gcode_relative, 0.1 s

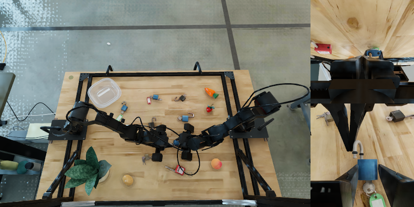R -84 -106 32, 11 70 -71, 99 -16 0, 30. L -105 -63 48, -12 -81 -58, 99 -15 1, 0. Camera -312 10 1037, 42 0 -91, -1 -100 -1

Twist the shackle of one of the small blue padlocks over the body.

T1 G91 G1 X0.0 Y0.0 Z0.0 A0.0 B0.0 C0.0 S18.7
T2 G91 G1 X7.0 Y-1.1 Z3.0
